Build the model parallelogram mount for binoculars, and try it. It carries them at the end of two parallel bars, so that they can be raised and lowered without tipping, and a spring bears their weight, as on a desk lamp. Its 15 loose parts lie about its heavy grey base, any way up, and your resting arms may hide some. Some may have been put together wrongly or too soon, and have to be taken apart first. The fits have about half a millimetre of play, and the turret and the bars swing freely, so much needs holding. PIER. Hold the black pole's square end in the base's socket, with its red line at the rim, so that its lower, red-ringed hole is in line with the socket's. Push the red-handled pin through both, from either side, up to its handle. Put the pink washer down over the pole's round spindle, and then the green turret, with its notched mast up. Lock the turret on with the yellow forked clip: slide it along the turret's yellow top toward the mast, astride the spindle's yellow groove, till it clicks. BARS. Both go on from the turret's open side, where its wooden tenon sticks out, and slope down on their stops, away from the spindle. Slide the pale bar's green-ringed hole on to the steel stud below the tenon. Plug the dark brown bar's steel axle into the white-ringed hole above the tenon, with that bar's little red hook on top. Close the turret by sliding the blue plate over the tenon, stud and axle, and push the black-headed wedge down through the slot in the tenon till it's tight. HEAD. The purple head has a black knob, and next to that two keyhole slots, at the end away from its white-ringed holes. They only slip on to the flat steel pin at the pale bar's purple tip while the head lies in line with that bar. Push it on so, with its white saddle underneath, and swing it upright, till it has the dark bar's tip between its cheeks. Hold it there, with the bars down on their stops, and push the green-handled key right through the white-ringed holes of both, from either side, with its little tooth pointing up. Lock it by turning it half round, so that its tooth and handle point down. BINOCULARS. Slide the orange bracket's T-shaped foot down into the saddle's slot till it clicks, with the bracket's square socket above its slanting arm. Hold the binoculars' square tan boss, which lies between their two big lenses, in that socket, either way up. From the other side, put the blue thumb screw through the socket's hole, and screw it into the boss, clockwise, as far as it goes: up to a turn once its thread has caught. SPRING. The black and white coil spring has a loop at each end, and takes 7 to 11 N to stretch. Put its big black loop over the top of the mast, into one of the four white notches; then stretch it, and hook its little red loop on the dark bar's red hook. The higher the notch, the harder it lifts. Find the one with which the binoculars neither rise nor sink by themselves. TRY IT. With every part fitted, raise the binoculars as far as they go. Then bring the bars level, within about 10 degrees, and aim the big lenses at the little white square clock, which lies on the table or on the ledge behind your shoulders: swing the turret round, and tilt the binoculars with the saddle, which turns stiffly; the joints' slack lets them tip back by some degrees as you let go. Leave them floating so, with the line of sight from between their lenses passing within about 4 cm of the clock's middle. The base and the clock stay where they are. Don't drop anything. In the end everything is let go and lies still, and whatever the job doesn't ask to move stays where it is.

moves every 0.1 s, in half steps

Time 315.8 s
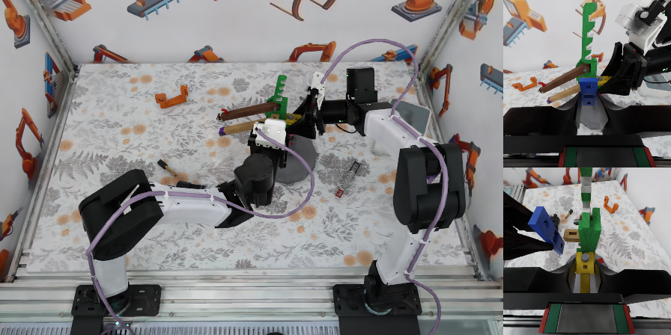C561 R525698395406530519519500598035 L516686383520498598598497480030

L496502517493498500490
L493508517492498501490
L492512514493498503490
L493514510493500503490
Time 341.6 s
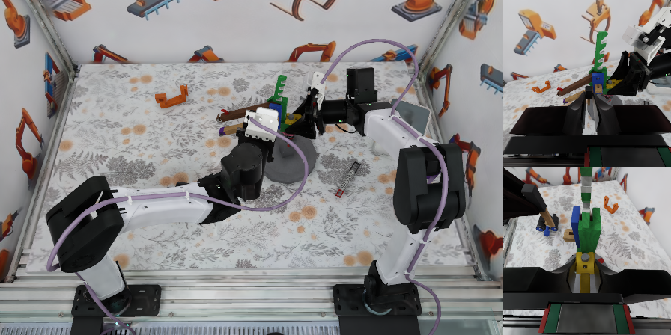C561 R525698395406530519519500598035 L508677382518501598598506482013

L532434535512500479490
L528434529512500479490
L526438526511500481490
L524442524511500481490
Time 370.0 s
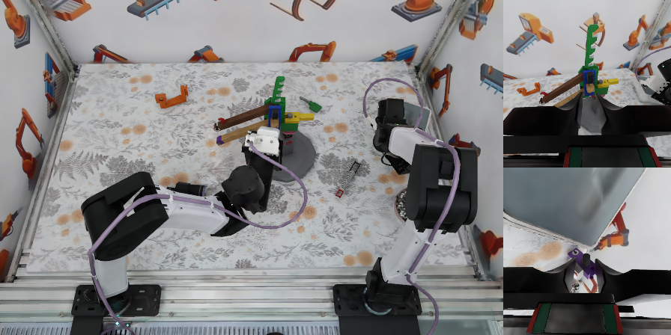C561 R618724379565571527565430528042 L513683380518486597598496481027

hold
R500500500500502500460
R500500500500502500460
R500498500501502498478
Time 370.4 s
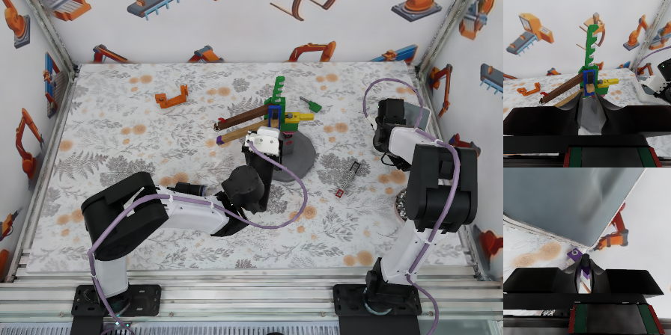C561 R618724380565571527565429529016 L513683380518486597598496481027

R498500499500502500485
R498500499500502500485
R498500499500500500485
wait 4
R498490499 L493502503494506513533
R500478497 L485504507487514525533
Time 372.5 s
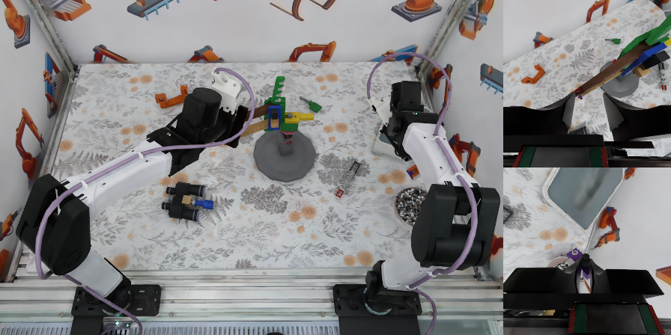C561 R607704377545579540576442529016 L488692391537550578589504455059

R427422496520478534490 L468500483456516494500
R436432497519480528490 L473496486464512492500
R429426497523478530490 L470506487460510491500
R420426496525476534490 L468518483451510490500
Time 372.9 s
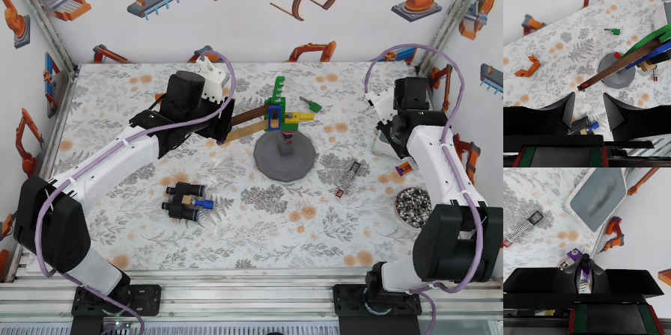C561 R600699376532582547581450532016 L483690391541559570588495453059

R436434497522480528490 L476516486460508491500
R426434497524476532490 L473518486456506489500
R419436497525474534490 L474522477451508486500
R401438495527470541490 L470518479447506482500
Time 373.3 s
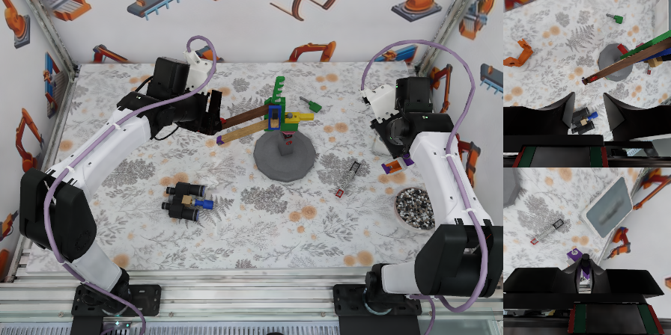C561 R589694375513583555584462538016 L475692392544570556587480456059

R394438492529466542490 L462518481443502480500
R392450488528464544490 L467516474441502476500
R389464484524464546490 L472516471441502473500
R388478483522462545490 L476516468442502472500
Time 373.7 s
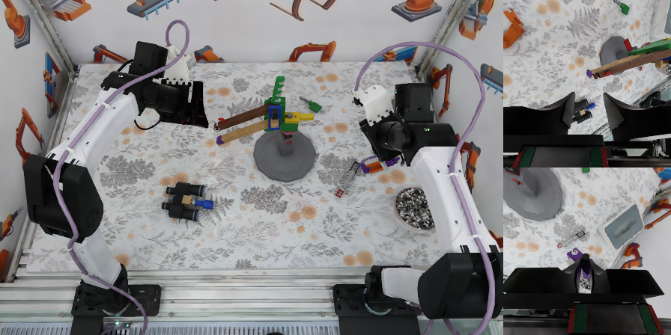C561 R575692371489579560585476547016 L467694393549577541586463466059

R386476489526462547490 L478514468441500469500
R388476490528460547490 L485512470442498467500
R389472491531460546490 L486510471444496466500
R390474489533458547490 L488510475445494464500
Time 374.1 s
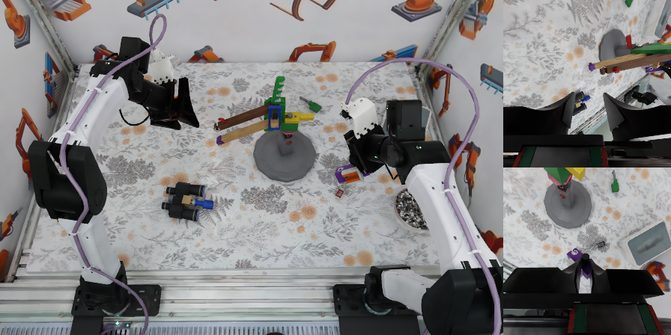C561 R561696367465573559580491559016 L462697393557578526582446480059

R389474488533456547490 L489508478444492461500
R391476485533456547490 L491508481445490459500
R392476483533454547490 L491508484447488458500
R397478479533452547490 L494508488448486456500
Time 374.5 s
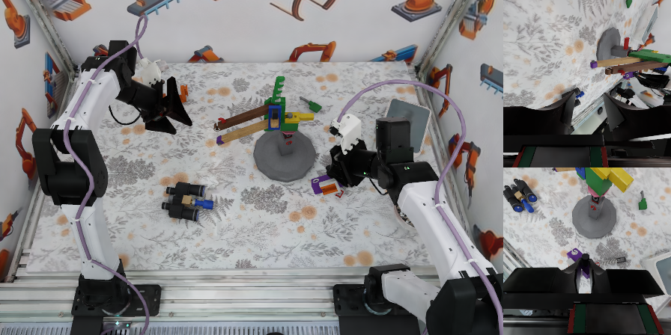C561 R548702362442562553570503572016 L458701394567573516574432498059

R401478477534452546490 L496508492449486455500
R405478475532452545490 L497512498452484454500
R412476473533452543490 L496512502453482452500
R421474474533452540490 L495516507453482452500
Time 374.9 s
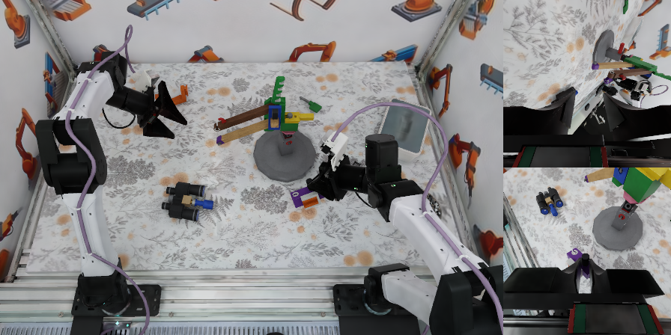C561 R537708357424548543554512583016 L455706396577563510561423517059

R428476474531454539490 L494518513454480451500
R435480474529456535490 L500506507464486460500
R443484473526458533490 L506492499473492469500
R450480475525460530490 L511478495483496479500
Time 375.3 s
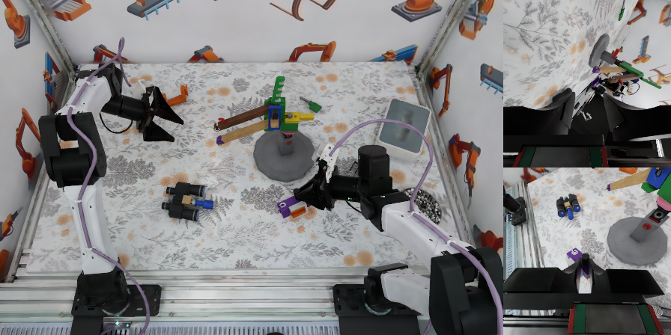C561 R530713352412536532539516591016 L453711398584554508550419531059

R454480475527462528490 L510474492487498481500
R459480474525464527490 L510480490485498482500
R465482473524466524490 L510482490486498485500
R470480477523468523490 L507486490486498488500
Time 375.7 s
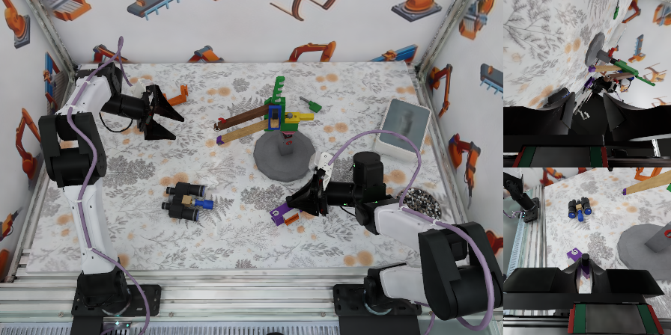C561 R525717349406527522527517595016 L454708398586550508546417532059

R473478476524468522490 L503492492489500492500
R476480476522470520490 L500498493492500494500
R477482474521472519490 L499502494494500498500
R478482475520472517490 L498502496
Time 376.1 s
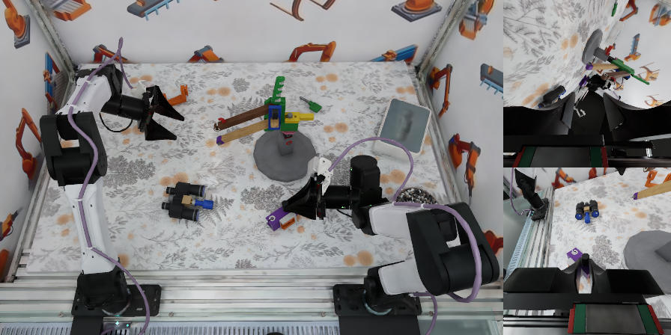C561 R523719347403521514517516597016 L455708398588548506543417536059

R482482477519474515490 L500502497
R484482477519476515490
R484486477517476514490
R487486476515476513490
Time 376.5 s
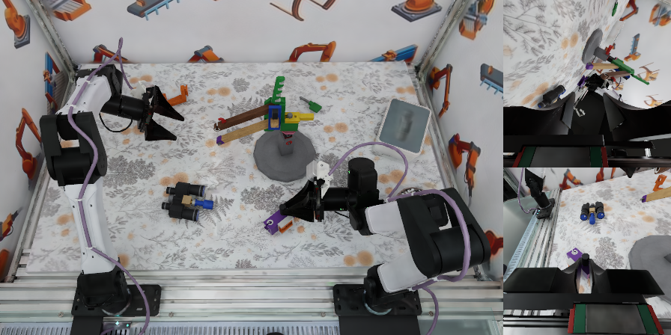C561 R522720345402517508511515598016 L455707397588548506543417537059

R487484476515478513490
R489484478516478511490
R490486479516480511490
R492484480515482510490
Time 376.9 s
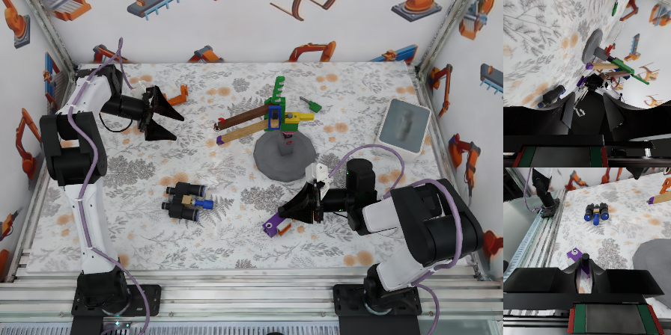C561 R521721344401515503506514599016 L455707397588548506543417537059

R493482483515484510490
R494480484513486509490
R494482484511488508490
R496482485510488507490
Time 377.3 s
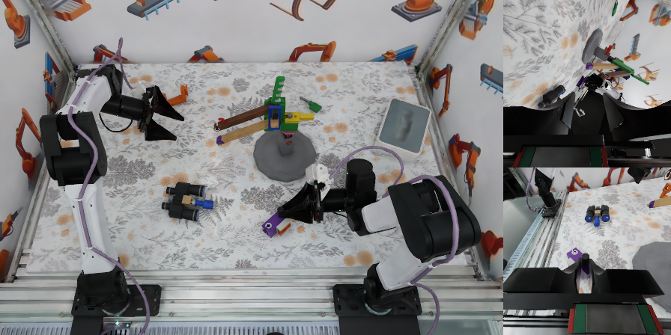C561 R520721344401513502504512599016 L455707397588548506543417537059

R496484485508490506490
R496486488508490506490
R497490491508494503490
R498492496506496502490
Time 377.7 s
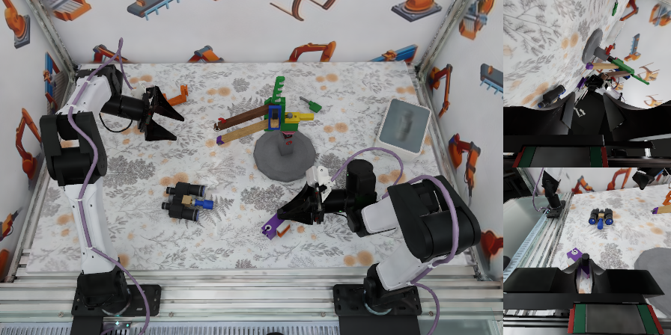C561 R520719342401511498499510600016 L455708397588548506543417537059

R498496499
R500496503
R500496503
R500496503
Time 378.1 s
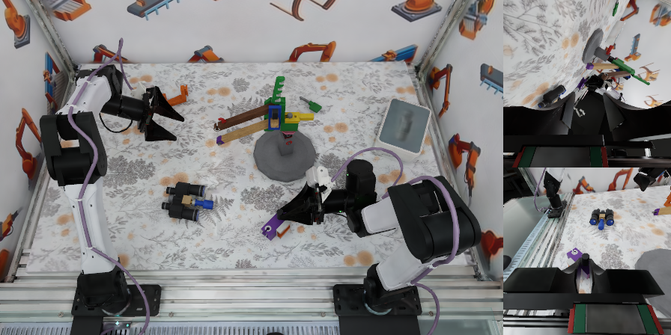C561 R520719342401510497498510600016 L455708397588548506543418537059

hold
hold
hold
hold
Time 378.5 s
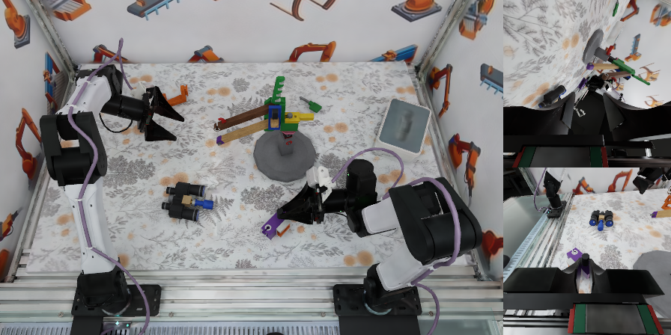C561 R520718342401510497498507600016 L454708397587548506543418537059

hold
R502510501
R500516503497502500490
R500522503
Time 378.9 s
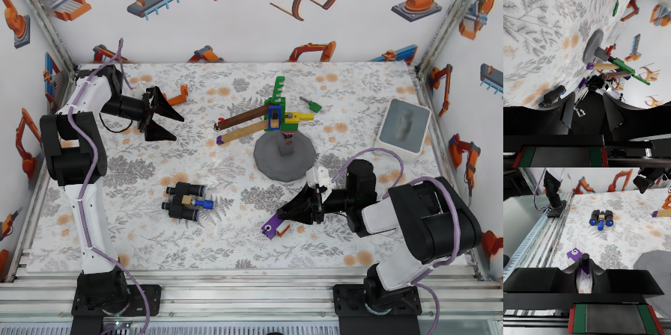C561 R520719342401510497498508600016 L454708397587548506543418537059

R503528502
R503526502497504500490
R502524504
R502524504
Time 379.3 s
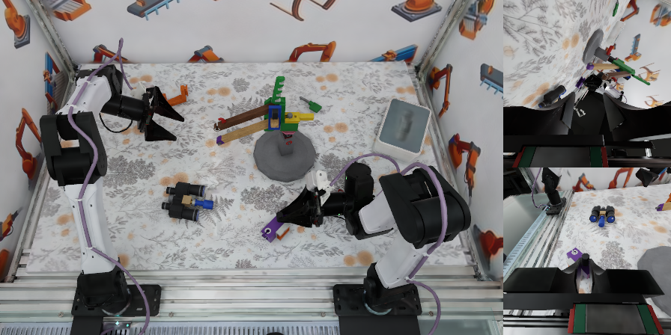C561 R520723342401510497498509600016 L454708397587548506543418537059

R502524504
R502516504
R502510504
R503508502497506500526
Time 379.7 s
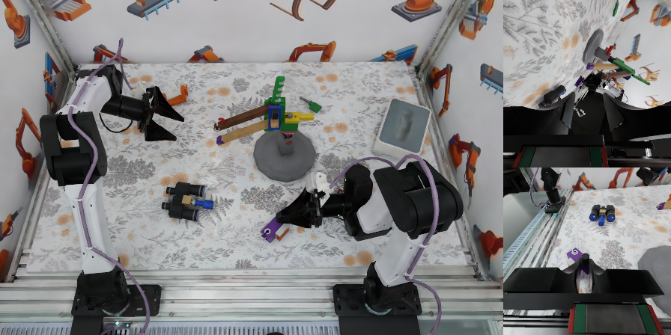C561 R520725342401510497498507600018 L454708397587548506543418537059

R503508502496506499526
R503508502493504500522
R502508504493504500500
R502508504494504498500
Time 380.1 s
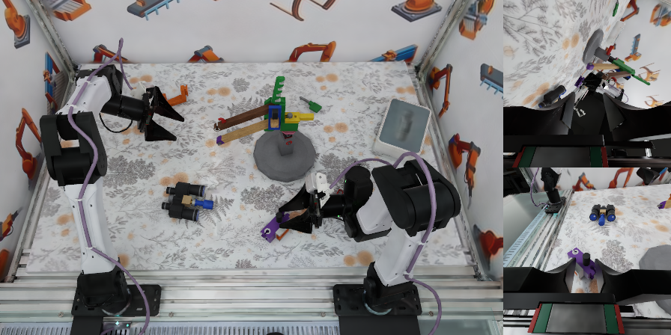C561 R520725342400509497498508600041 L454708397587548506543418537059

R502506504
R502502504
R508494503
R512486501
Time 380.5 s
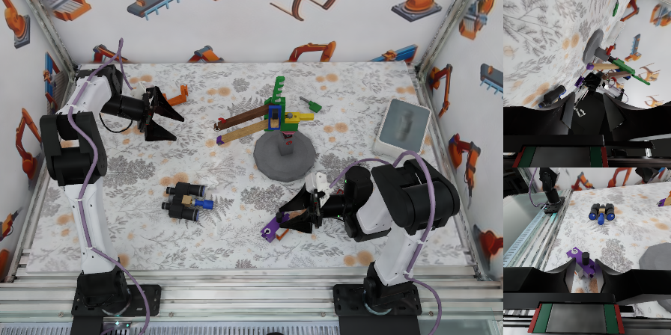C561 R520726342400510499500509600041 L454708397587548506543418537059

R514478500
R515474496
R525460493
R534446490
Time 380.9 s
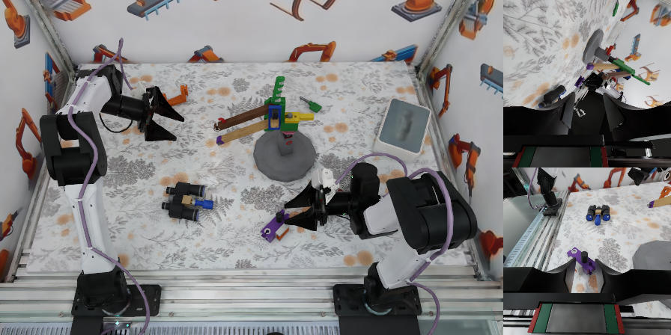C561 R524721344401511502503509600041 L454708397587548506543418537059

R526454491499494502500
R511476484496492502500
R501504474489490502500
R499502480492490501500
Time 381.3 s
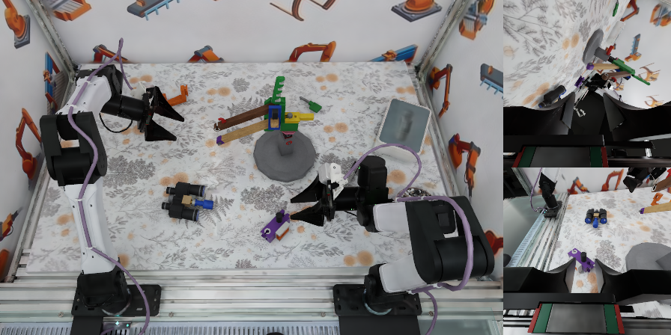C561 R526717344401511503504508600041 L454708397587548506543418537059

R499498484496490502500
R498494489498492503500
R496490495502494504500
R498490499502496504500
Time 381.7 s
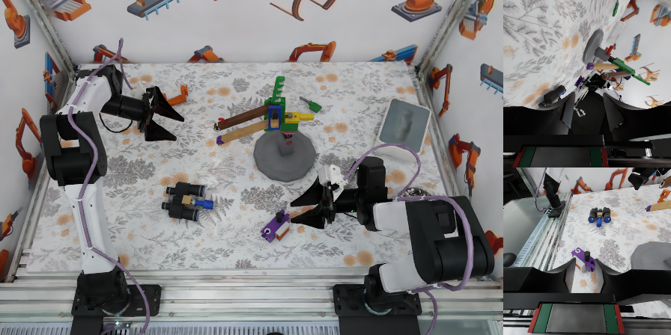C561 R526717342401511500501511599041 L454708397587548506543418537059

R497492500
R499494502
R499494504
R499496504
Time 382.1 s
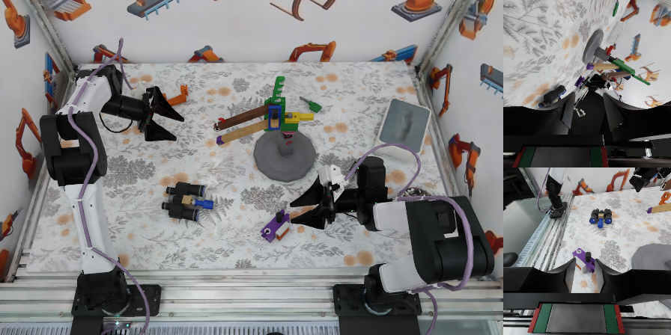C561 R526717342400510499500510599041 L454708397587548506543418537059

R499496504
R499498504
hold
hold
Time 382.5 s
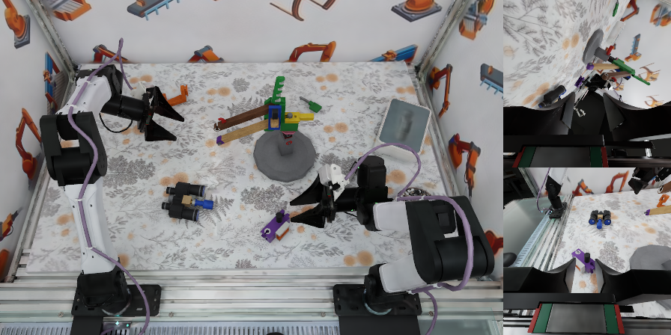C561 R526716342400509499500509600041 L454708397587548506543418537059

hold
hold
R497502500487504491500
R494502501474508482500
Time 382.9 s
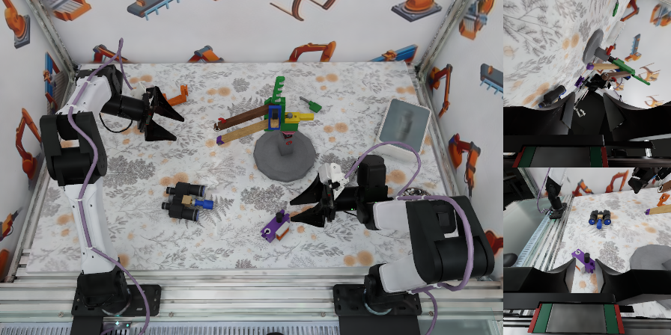C561 R526716342400509499500510599041 L454708397587548506543418537059

R493502500463512472500
R493508493458514466500
R496516485453516462500
R500520483451516458500
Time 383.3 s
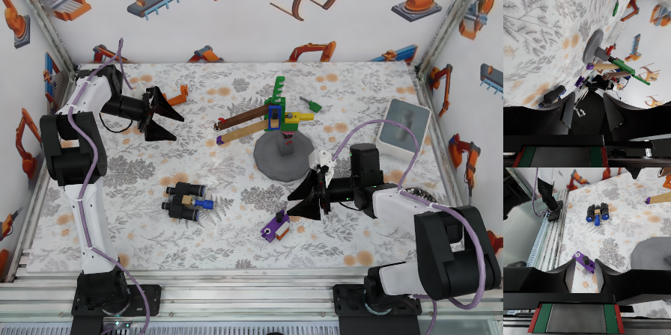C561 R524713345403523502507525596041 L454708397587548506543418537059

R500516483450516456500
R501510484452516454500
R504510481454516451500
R506510477452516450500
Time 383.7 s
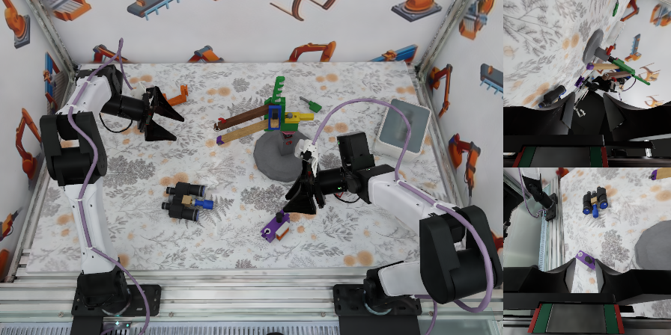C561 R522711346409540501519539590041 L454708397587548506543418537059

R508512474455516446500
R510514475456516445500
R513520475455514442500
R516522474456514440500
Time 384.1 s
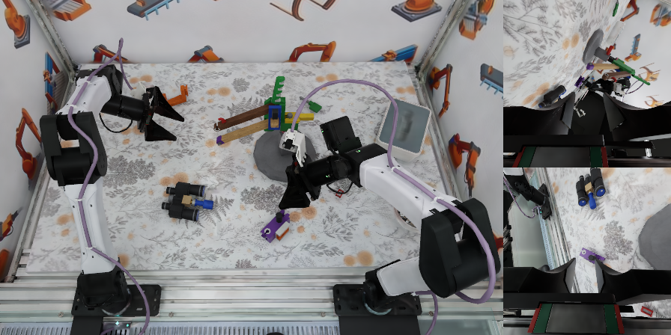C561 R520709346418557499530546584041 L454708397587548506543418537059

R518522474460514438500
R519520472463512438500
R522518472467512435500
R524520473470510435500
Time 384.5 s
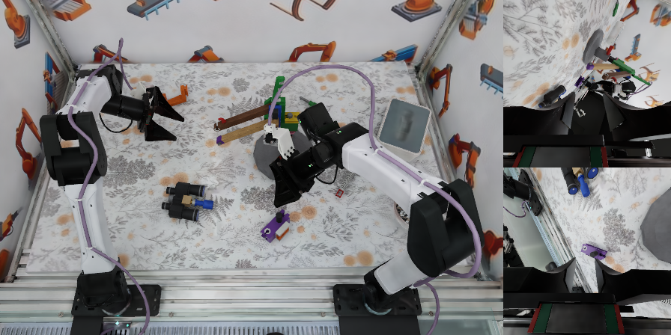C561 R518709346436576493547546575041 L454708397587548506543418537059

R527520472474510433500
R528522471475508431500
R529524472480506430500
R533524474483506430500
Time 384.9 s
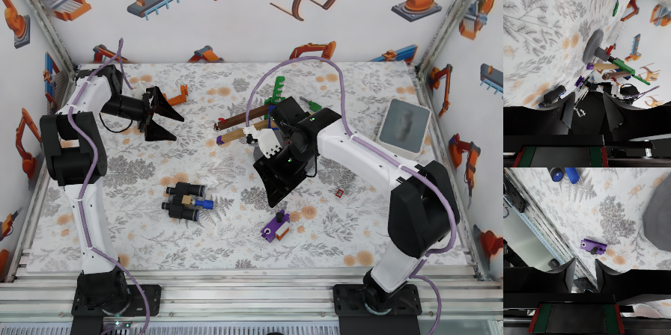C561 R516709346454588489558539572041 L454708397587548506543418537059

R537528475486504429500
R538528478487502428500
R539532479492500428500
R540530477495500431500
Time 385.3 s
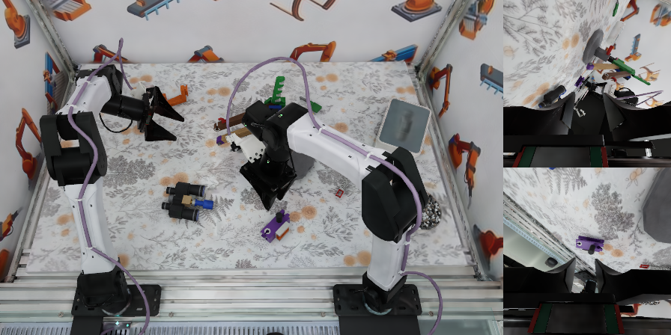C561 R515713346478597486566525570041 L454708397587548506543418537059

R545522478495500441500
R545516480497498449500
R543514484498498454500
R540516484498496454500
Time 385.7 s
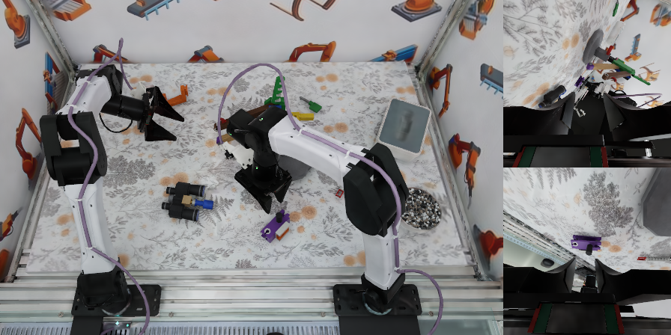C561 R515717346497599487570511571041 L454708397587548506543418537059

R537518482498496454500
R537514482497496459500
R539506483497496466500
R540500484495496472500
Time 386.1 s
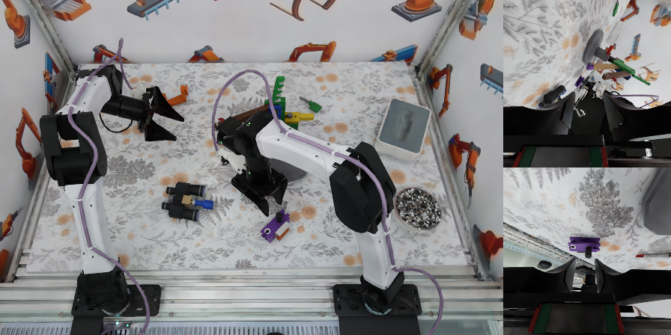C561 R515719345506599488570504571041 L454708397587548506543418537059

R539496486496496475500
R538498485494496477500
R536498484494496477500
R535498481493496478500
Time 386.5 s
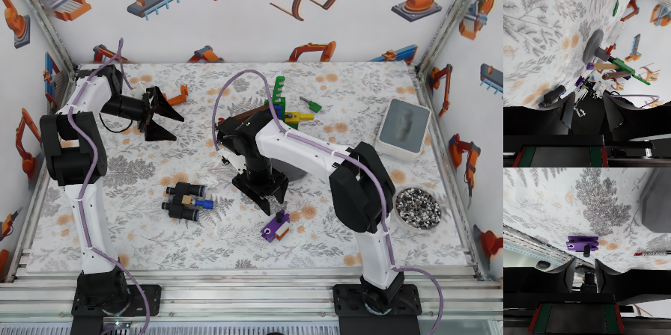C561 R516719345509599489570502572041 L454708397587548506543418537059

R531498483494498481500
R525496486495498487500
R517496490497498491500
R510498492497500493500
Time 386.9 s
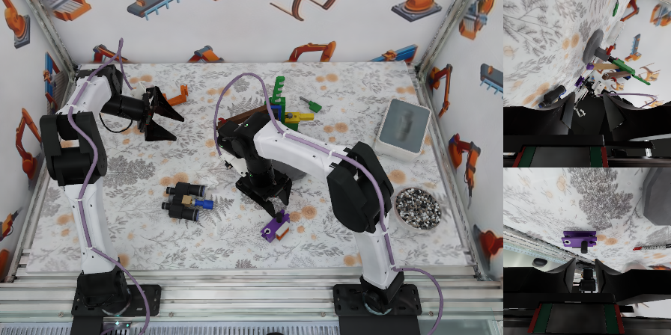C561 R519719344516598487569498572041 L454708397587548506543418537059

R505500493
hold
hold
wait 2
R498512499492500497500
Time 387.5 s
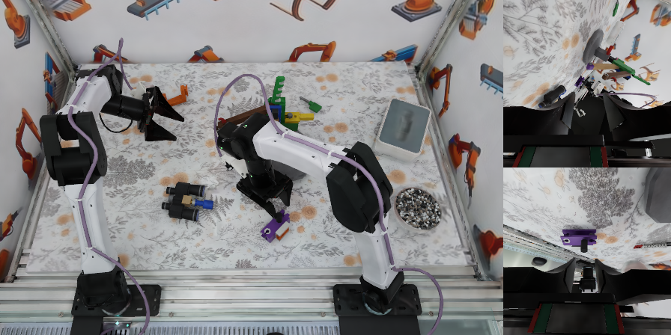C561 R520719343518597486569498572041 L454708397587548506543418537059

R497524498487500491500
R498532496482500487500
R499532494482500487500
R500520493484500491500
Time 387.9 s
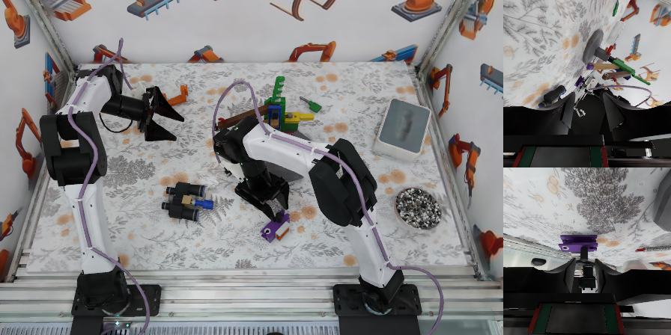C561 R520725343525595480569497572041 L454708397587548506543418537059

R499512494489500495500
R499508494491500499500
R499506494493500500500
R499508494493500500500
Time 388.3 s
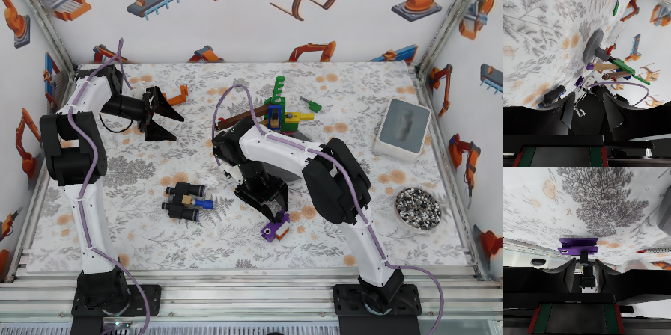C561 R520727343528593477569497572041 L454708397587548506543418537059

R499512494493500500500
R499512494493500500500
R498508496494500501500
R498504496
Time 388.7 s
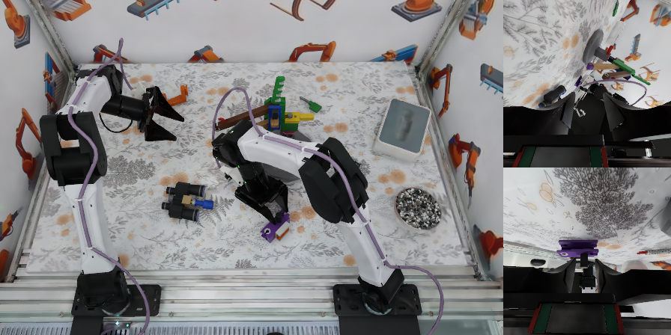C561 R520728343529593476569497572041 L454708397587548506543418537059

R497502498
hold
R497500498
R497500498
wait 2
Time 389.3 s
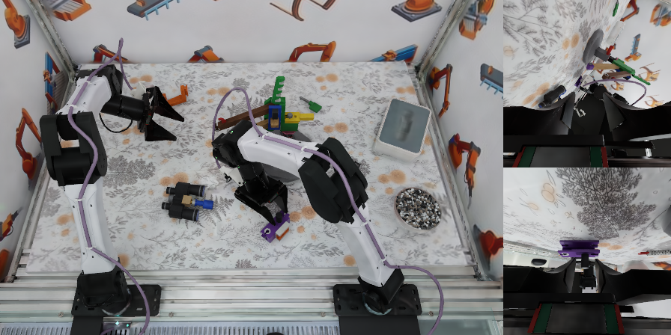C561 R520728343528593475569498572041 L454708397587548506543418537059

hold
hold
hold
hold
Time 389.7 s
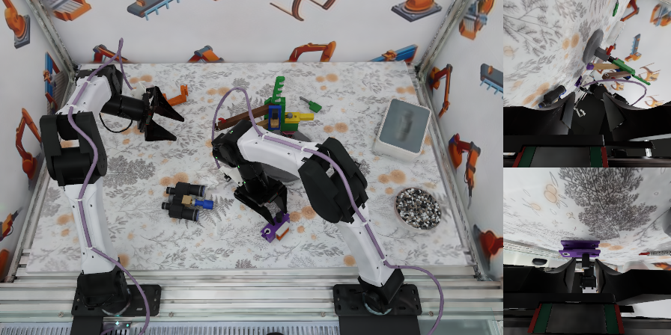C561 R519728343528593475569499572041 L454708397587548506543418537059

hold
R501500498498498499460
R503500500498500499460
R503500500498500499478
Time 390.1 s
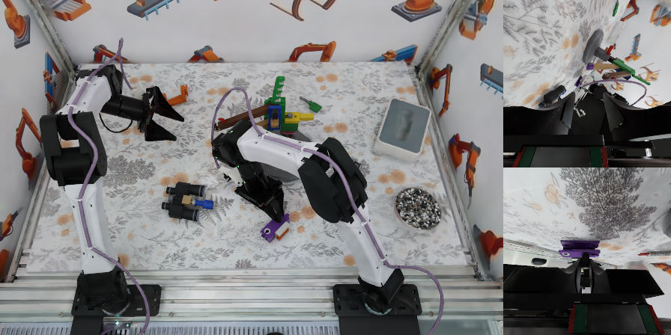C561 R519728343528593475569499573016 L454708397587548506543418537059

R503500500500500500485
R501500498500500500485
R501500498500500500484
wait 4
R501490498503500502490
R501478498504500505490
R501468498507500507490
R500458500510500510490
R522446503524494512490
R544436506538490512490
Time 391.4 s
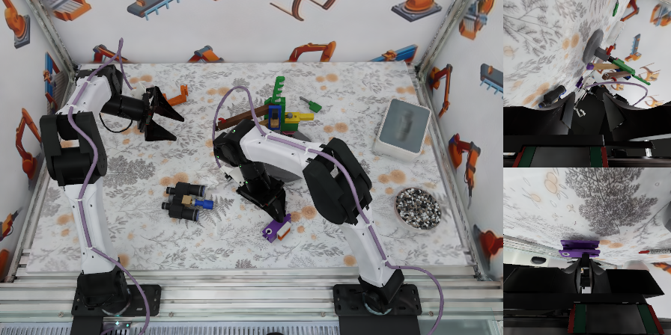C561 R520726342527593475569500573016 L454708397587548506543418537059

R556434515550486513490
R550438530560484515490
R541450539566484514490
R536456542567484513490
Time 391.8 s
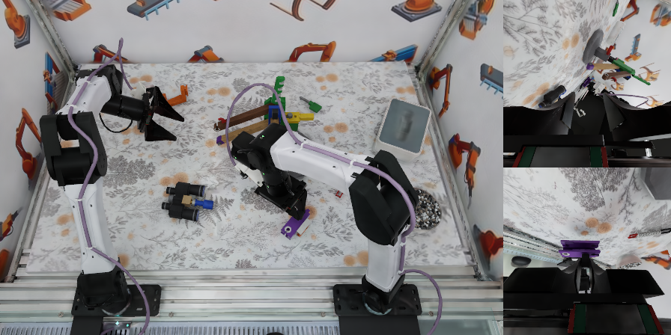C561 R532716340524597498564486576016 L454708397587548506543418537059

R530458545567484513490
R523456548569486514490
R516456550570490515490
R511454551572492516490
